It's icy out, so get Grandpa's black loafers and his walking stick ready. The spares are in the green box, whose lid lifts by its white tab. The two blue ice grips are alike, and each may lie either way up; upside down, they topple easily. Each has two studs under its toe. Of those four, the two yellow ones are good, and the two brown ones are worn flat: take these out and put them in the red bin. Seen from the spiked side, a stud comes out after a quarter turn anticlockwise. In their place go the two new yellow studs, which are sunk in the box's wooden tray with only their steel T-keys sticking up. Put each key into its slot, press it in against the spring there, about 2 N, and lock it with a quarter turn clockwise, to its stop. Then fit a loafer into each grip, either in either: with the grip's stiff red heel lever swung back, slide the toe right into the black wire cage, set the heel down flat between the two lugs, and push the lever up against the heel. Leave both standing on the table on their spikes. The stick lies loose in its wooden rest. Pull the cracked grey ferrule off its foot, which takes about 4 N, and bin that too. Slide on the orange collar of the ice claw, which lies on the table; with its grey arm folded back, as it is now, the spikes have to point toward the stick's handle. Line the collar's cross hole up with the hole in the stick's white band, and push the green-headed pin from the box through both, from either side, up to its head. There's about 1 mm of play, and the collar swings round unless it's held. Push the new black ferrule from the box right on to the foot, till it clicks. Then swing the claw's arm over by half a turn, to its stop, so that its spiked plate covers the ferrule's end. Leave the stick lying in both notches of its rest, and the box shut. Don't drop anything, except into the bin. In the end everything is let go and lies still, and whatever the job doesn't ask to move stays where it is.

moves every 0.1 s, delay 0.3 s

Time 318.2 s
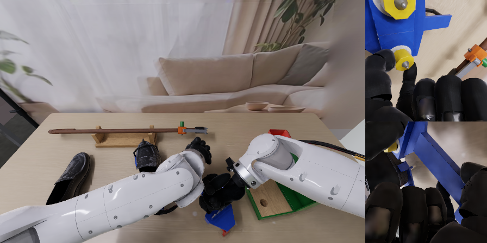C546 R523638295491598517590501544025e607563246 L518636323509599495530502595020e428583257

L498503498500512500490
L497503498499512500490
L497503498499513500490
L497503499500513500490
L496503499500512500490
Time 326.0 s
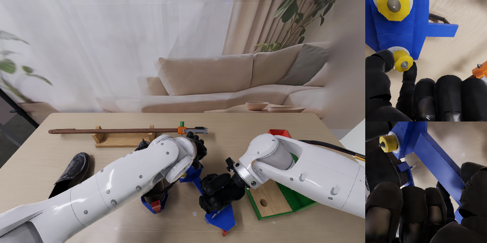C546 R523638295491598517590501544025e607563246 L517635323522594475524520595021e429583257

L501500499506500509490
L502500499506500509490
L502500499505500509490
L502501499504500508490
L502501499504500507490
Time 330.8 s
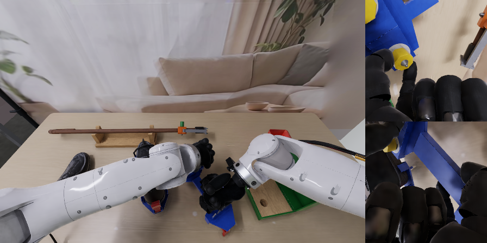C546 R523638295491598517590501544025e607563246 L519636322497600496568505573020e423576262

L498501499500515500490
L498501499500515500490
L498501500500515500490
L497502500500515499490
L498502500500515499490
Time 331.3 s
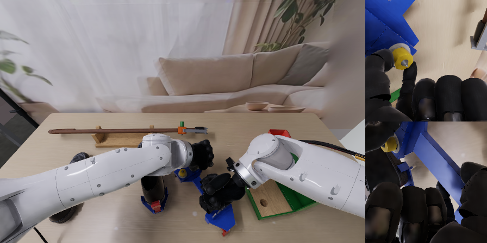C546 R523638295491598517590501544025e607563246 L519636321497600497587504549020e420571265

L497502500500515500490
L497502500500515500490
L498502501500515500490
L498502501500515500490
L498503501501515500490
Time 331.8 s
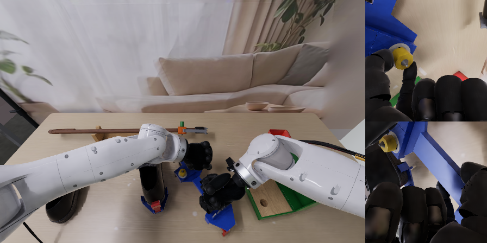C546 R523638295491598517590501544025e607563246 L518636321499600497597502523020e421566269

L497502501501515500490
L497502502501515500490
L498502502500515500490
L498502502500515500490
L498503502501515500490
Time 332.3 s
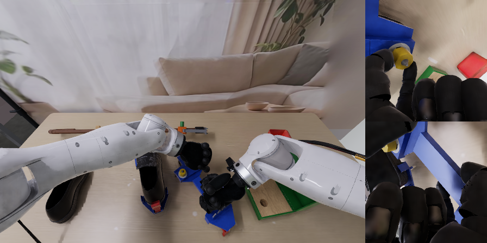C546 R523638295491598517590501544025e607563246 L518636321500600498600500497020e426561273

L498503502501515500490
L498502502501515500490
L498501503501515500490
L499502503501508501490
L499502503
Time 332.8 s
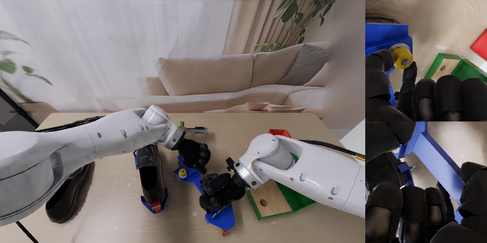C546 R523638295491598517590501544025e607563246 L517636320501600497594498467020e438557277

L499501502
L499501502
L500500500500500500490
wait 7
L500500500500500500519
L500500500500500500519
L500500500500500500514
L501501498
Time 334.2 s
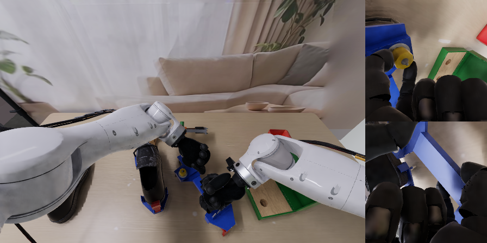C546 R524638296491598517590501544025e607563246 L517636321501600497592498460020e445556278

L501501498
L501501497
L500501497
L501501498
L501501498
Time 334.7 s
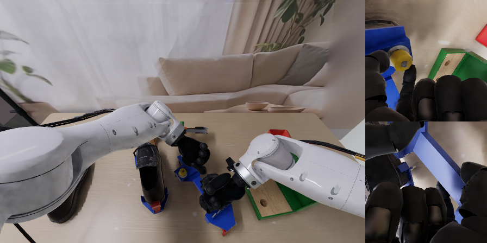C546 R524638295491598517590501544025e607563246 L517635321501600498592498461032e445556278

L500501498
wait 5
L496486499500498500500
L492472499500495500500
L492464502501495499500
L487465502501492499500
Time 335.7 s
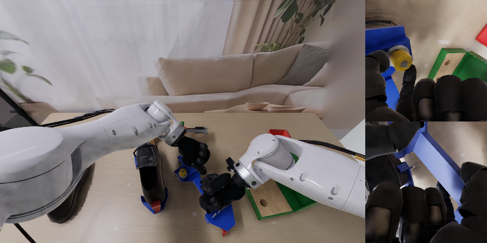C546 R524638295491598517590501544025e607563246 L517635321500600497592499461032e443555278

L481467501500489500500
L477468501501487500500
R499486499 L477461501501485498500
R499472499 L474455500501483496500
R496462504499501505490 L481456500501485490500
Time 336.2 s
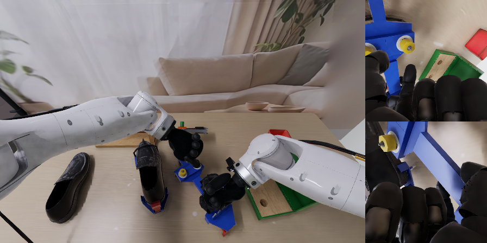C546 R524638295491598517590501544025e608563246 L507620321499600497598501479032e421550275

R492459507498503510490 L491459498501489484500
R493467508495505513490 L497464499500491482500e473499480
R493474507493506515490 L498467500500491482500e477500481
R494480508492507516490 L498468500501491482500
R495482508492507516490 L499468499501491482500
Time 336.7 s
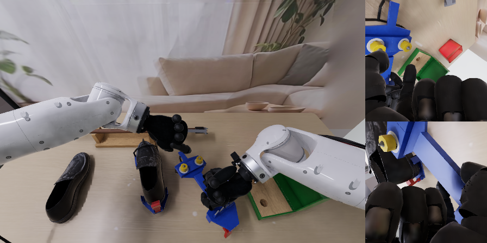C546 R523625294483598510591512539025e610560244 L500601321519598498598481503032e401549265

R495482508493506515490 L499469499500492482500
R494482507493506516490 L499471499500492482500
R493481507492507516490 L498477498501491482500
R494483507492507516490 L498481497501492482500
R493482507493507516490 L498486496500492482500
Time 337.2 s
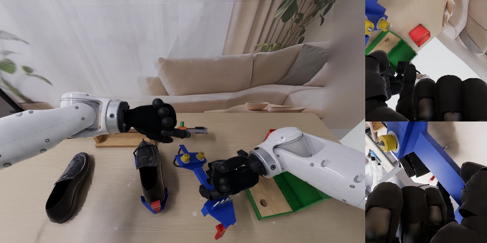C546 R521618296458591498588541524025e610563242 L499586320549587503586452517032e392551256

R493482507492507516490 L498488497500492481500
R494481507492506516490 L498493496500492481506
R494481507493506516490 L498495496499491482506
R494480507493507516490 L498498495499491482506
R493480507492507516490 L498499495500492482500
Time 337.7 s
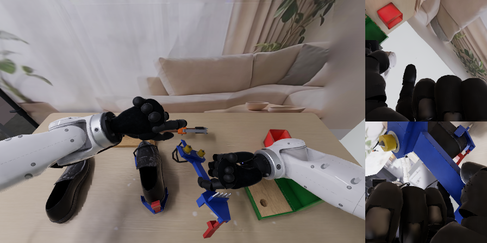C546 R520612297437577490577564506025e609567240 L499579319571569512564429527033e388555248

R493478507492507516490 L499501495500492482505
R493477507492507516490e497507497 L498501497500492482500e510526489
R493474507493507517490 L498501497499492482505e512528489
R491474506493506516490 L497501498499491481500
R490470506492506516490 L498501497500491482500
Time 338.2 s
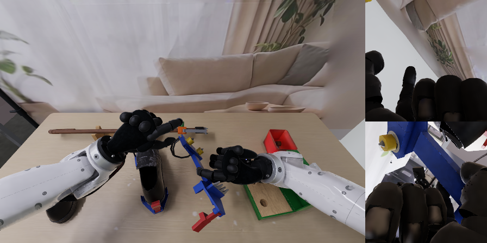C546 R517603300416553488554582484025e607572236 L498578316588540525531412535042e390565242

R490465508492507516490 L498502497500491482500
R489463507493506515490 L498501499499494489500
R489464507495505513490 L499501501499498497500
R491467506497504511490 L498497503
R495478504499503507490e496507494 L499497502
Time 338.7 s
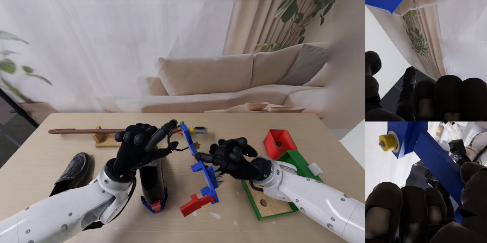C546 R514591303404528492529589464025e606575233 L497579314592515536499408539045e396576238

R496482504499503506490e496507494 L499497502
R497480505498503506490 L498497503
R496479505499502506490 L499498502
R497482504500502505490
R497484504500502505490
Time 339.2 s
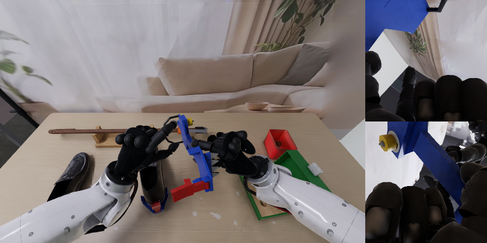C546 R511582304401516495517589457025e605578231 L497578314592514537499408539045e397577238

R497484504500502505490
R497484504500502504490
R498485504500502504490
R499486504500502504490e496505496
R499489503501502503490e496505497
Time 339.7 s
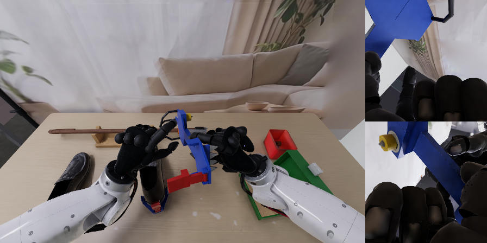C546 R509578305401511497511588454025e604579230 L497578315592514537499408538045e397577238

R500490502
R500491502
R500491502
R500492503
R500494502
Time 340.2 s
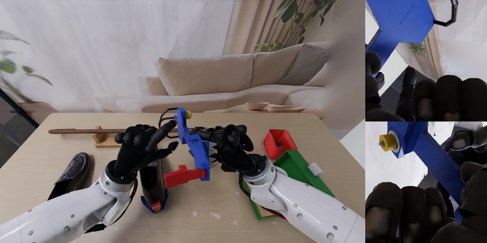C546 R509576306400509498509588453025e604580229 L497578315592514537499408538045e397577238

R500496501
R500498501
hold
hold
hold
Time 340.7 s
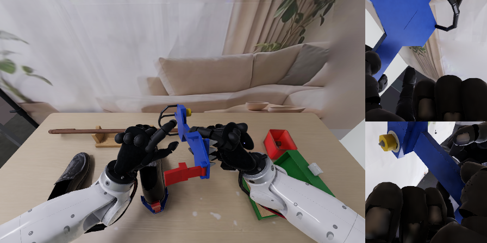C546 R509574306400507499507589454025e604580229 L497578315592514537499408538045e397577238

hold
L508502504
L514503507
L516502506
L513502505
L510502503
L508502503
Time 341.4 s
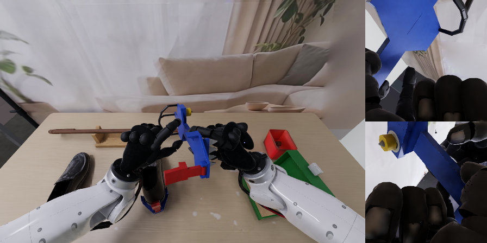C546 R509574306400507499507589454025e603580229 L501579317592514537499408539045e400579240

L507502502
L507502502501501500500
L508502502
L507501502
L504500500500500500460
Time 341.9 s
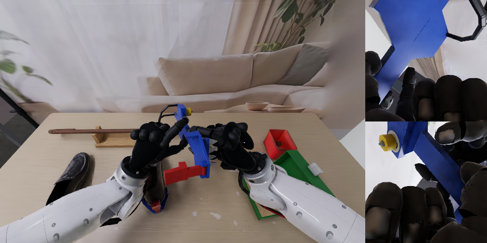C546 R509574306400507499507589454025e603580229 L505580319592514537499408538045e404581242

L502500500500500500460
L500500500500500500475
L500500500500500500475
L500499499500500500475
hold
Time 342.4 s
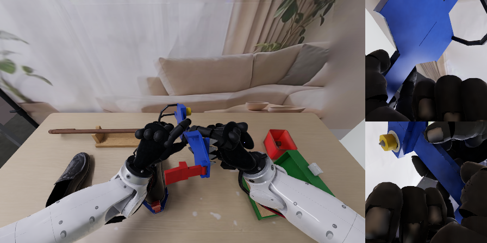C546 R509574306400507499507589454025e603580229 L507580319592514537499408538029e405581243

hold
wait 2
R500500499500500500518
R500500500500500500518
R500500500500500500514
hold
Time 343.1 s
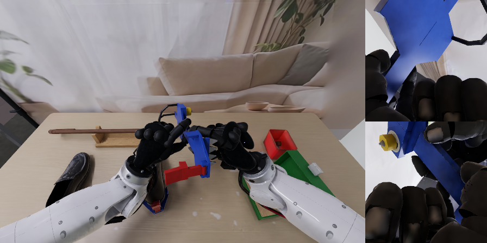C546 R509574306400507499507589454025e603580229 L507580319592514537499408538029e405581243

hold
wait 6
R515500499500500499500
R530500498
R538499499501500498500
R523499499
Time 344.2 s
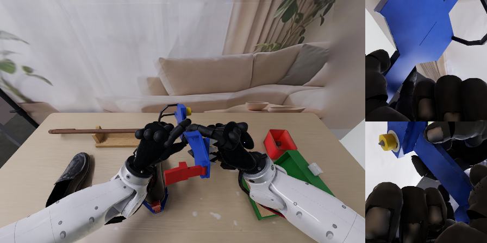C546 R510574306400507499507589454038e604579229 L507580319592514537499408538029e405581243

R518505489504498495500
R518510477508495491500
R515508482506497492500
R502507485505498493500e504498490 L486494500500501505490
R491509482506497493500e501502491 L473488500499502510490
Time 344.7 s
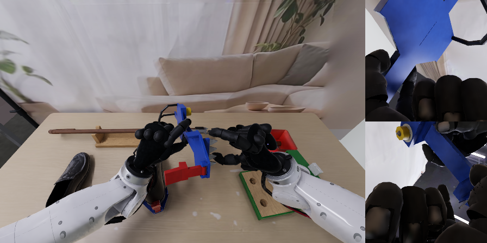C546 R524576301401516496516591461038e611573225 L507580319592514537499408538029e403580242

R489509481507497493500 L465483501500502513490
R493505488504498496500 L480487500500501508490
R490509485505498494500 L480487500500501510490
R484516478509497489500 L475486498498502515490
R488511483506497493500 L478487501500501511490
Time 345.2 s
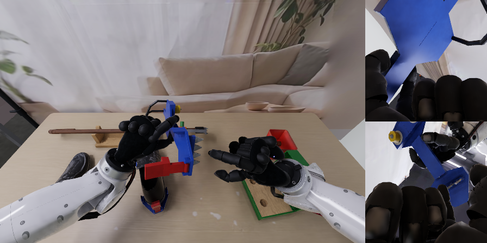C546 R522580294404527494528591470038e614570222 L497576319590526535512409539029e394572240

R490511484506498493500 L487489500500502511490
R486518480510497489500 L490494499498503516490
R486520478511497488500 L489491500499502519490
R489519480511497488500 L493491500500502519490
R492520481511497488500 L496493500500503519490
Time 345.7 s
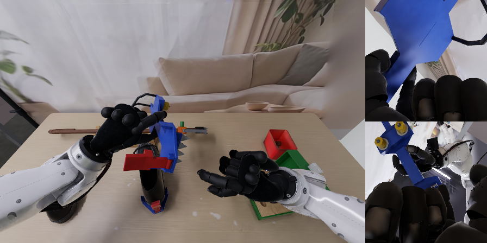C546 R515588285411545496545588485038e615568221 L488572319581550530536416541029e383558237

R493520482511498488500 L498493500499503519490
R495521484510498488500 L500494501499502518490
R496520486510498488500 L502494500500503518490
R497520489511498487500 L503497500499503519490
R498519489511498488500 L503498501499502518490
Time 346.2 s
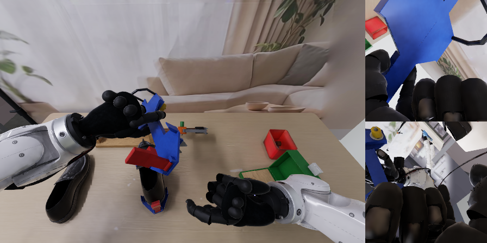C546 R511599276424565503565576504038e617565220 L486571318560576525564435541029e379548236

R500518491512499488500 L506501501500503518490
R501518492511499488500 L507506501500503518490
R502516494510499489500 L511516501499503517490e513509521
R503515496510499489500 L514527500499503515490e515514522
R502509497507499493500 L512521500499502509490
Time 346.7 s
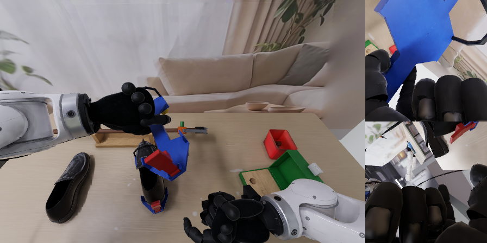C546 R511610272441579517581556520038e619561219 L487574318532593521584463539029e381546241

R503507497506499494500 L510524500499501505490
R507509499507500493500 L510530501499500504490
R508509499507500492500 L512537500498500505490
R504506498504499495500 L508524500499500503490
R504505499504499495500 L509524500499500502490
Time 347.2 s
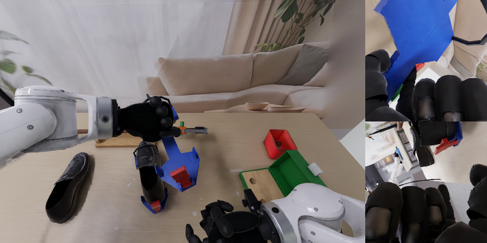C546 R514616272454584529588539527038e621558218 L493586318516597520591478536029e387550249

R507507501506500493500 L510530501499500503490
R509508501507500492500 L513538498498501505490
R505505498505499495500 L508524499499500503490
R506504499504499495500 L508524499499500502490
R508506501506500493500 L510530501499500504490
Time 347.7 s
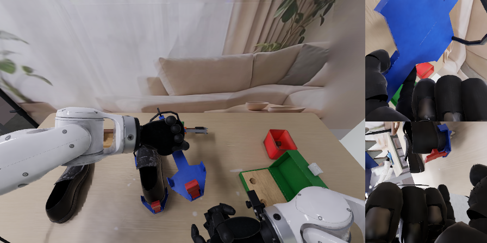C546 R518620273465586538592524531038e622555217 L498601318509598519592484535029e392555253

R510507502507500492500 L513538499498500505490
R506504499504500496500 L508525500499500503490
R507504500504500495500 L507525499499500503490e512514502
R509505502507499493500 L510530501499500503490e516516504
R510506502508499492500 L514537498498501504490
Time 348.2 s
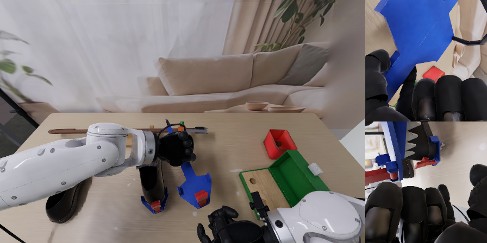C546 R522623274474585546594512532038e623552217 L503614318504598518593490535029e398561256

R506504500504500495500 L508524499499500503490
R501501498 L508524499499500502490
L509529501499500503490
L509532498498501504490
L508526499499501503490
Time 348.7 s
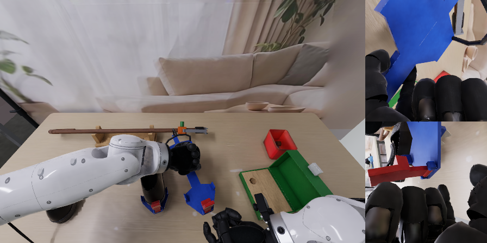C546 R525625275482583553594500533038e624550216 L507625318499598518594495534029e404566258

L504514500
L502512499
L501513500
L501515499
L501512499
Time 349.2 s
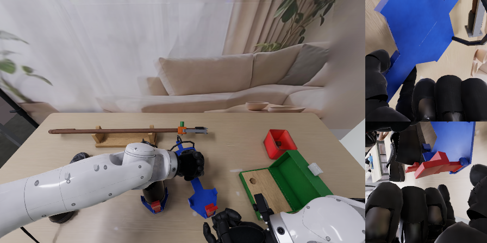C546 R525625275482583553594500533038e624550216 L510636318495598518594499533029e410570260

L501509499
L501509500
L501509500
L500509499
L500507499
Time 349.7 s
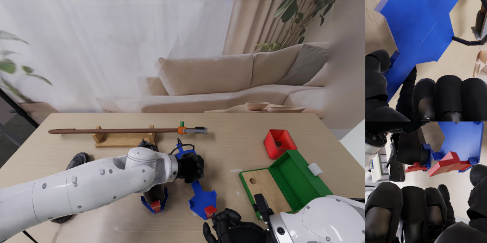C546 R525625275482583553594500533038e624550216 L510642318495598517594499533029e411571259

L501505499
L501502500
hold
hold
hold
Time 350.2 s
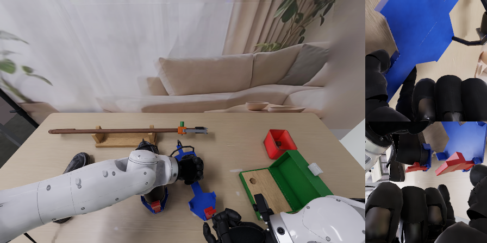C546 R525625275482583553594500533038e624550216 L510644318495598517594499533029e412572259

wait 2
L500505499499499501490
L500508499
L500509499
L499508500499500501490
L499506500
L500506500
L500507500
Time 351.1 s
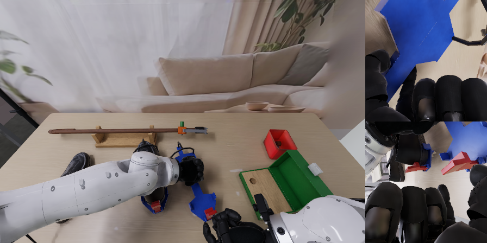C546 R525625275482583553594500533038e624550216 L510647318493599516594501534029e413573259

L500505499
L499502499
hold
hold
R498506504
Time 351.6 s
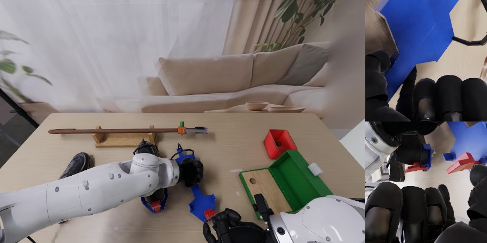C546 R525625275482583553594500533038e624551216 L510649317493599515594501534029e414574259

R497511507
R497512508
R498510507
R498508505
R498505504
R499505504
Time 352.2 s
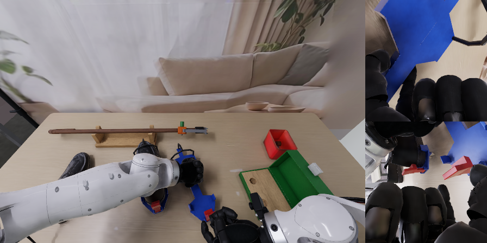C546 R524628277482583553594500533038e623554217 L510649317493599516594501534029e414574259

R499506505
R498506505
R498505504
R499503503500499500461
R500501502500499500461
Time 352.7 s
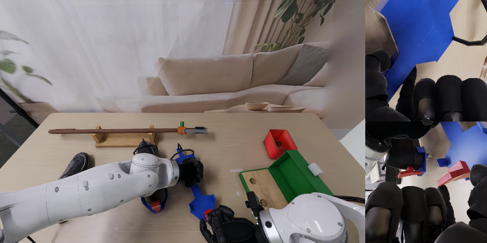C546 R523631279482583552594500533038e621557218 L510649317493599516594501534029e414574259

R500499502500500501481
R500499501500500501481
R500500501500500500481
hold
hold
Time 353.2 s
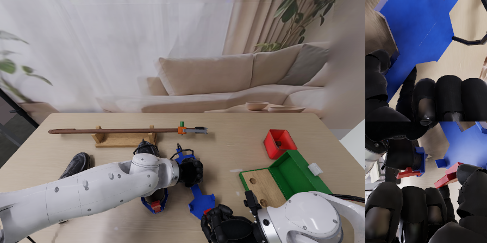C546 R523632279481583552594500534022e621558218 L510649317493599516594501534029e414574259

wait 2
R501500496502500501490
R503501492504500502490
R504503487504500502490
R505505485503500501490
R505506484502499501490 L498501503
R505508482501499501490 L497501504
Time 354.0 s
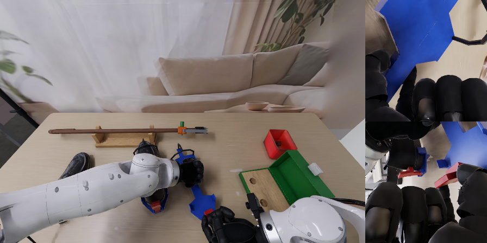C546 R524632278480580556594500534022e621557217 L510649317493599515594501534028e414574259

R504510482501499501490 L496501504
R503511482502499501490 L495501505
R503511484501500501490 L495500506
R503513484500500500490 L495500506
R504514485 L495500505
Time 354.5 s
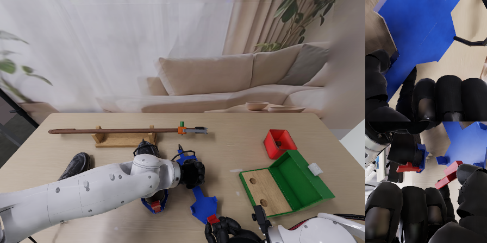C546 R526634274477574563594500534022e623554214 L511649316494599515594501533029e414574259

R505514486499500500490 L495501505
R506515488 L495501504
R506515489500500499490 L495501504
R505513492 L496501504
R504509494 L497501502
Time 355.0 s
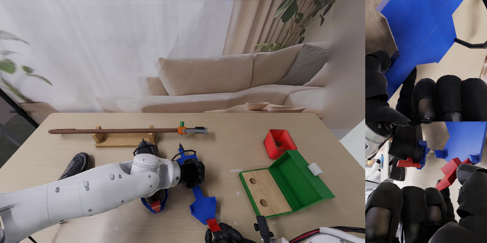C546 R526637270475572565594502534022e623554213 L511649316494599515594501533028e414574259

R503507496 L498501502
R503506496 L498501501
R503505496 L499500501
R503505496
R503505496
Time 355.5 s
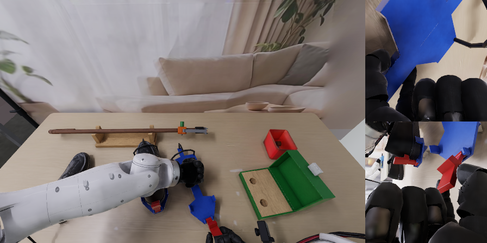C546 R526639269475571566594501534022e623555212 L510649317493599515594501534028e414574259

R503505496
R503504496
R503507495501500500490
R504509494504500501490
R504511493504500501490
R504512493502500501490
R503509495
R503506496
R502504497
R502504497
